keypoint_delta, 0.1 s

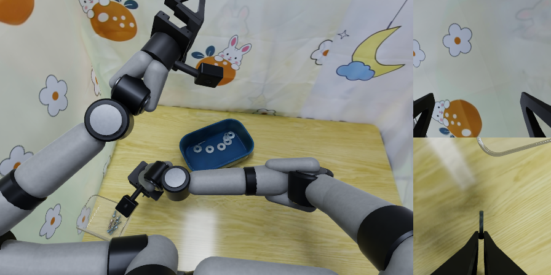R -173 739 287, -20 97 11, -81 -23 55, 5. L -27 283 449, 46 -8 88, -32 91 25, 89. Camera 830, 0 84 54, 100 0 0

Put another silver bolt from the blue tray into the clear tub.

R475497476486498506494499498 L500500500502496499499504501
